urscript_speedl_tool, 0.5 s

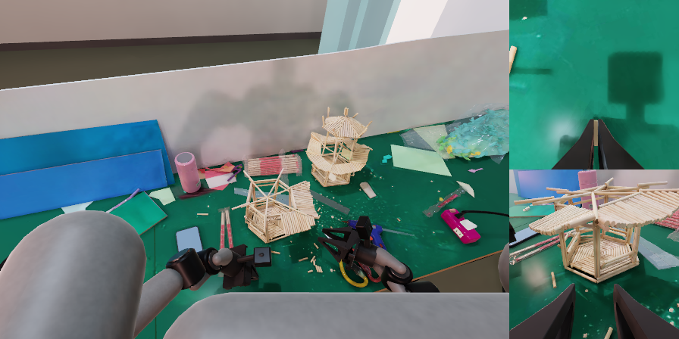R 198 629 357, -84 13 53, 54 11 84, 32. L 4 701 272, 58 81 0, -1 1 -100, 3. Base. Camera 714, 0 72 70, 100 -1 0

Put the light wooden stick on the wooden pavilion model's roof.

speedl(in_tool([0.000, 0.000, 0.000, 0.00, 0.00, 0.00]), a=5) # right
rq_move(163) # right
speedl(in_tool([0.084, -0.024, -0.075, 0.04, -0.01, -0.04]), a=5) # left
rq_move(255) # left
set_base([0.000, 0.000, 0.000])
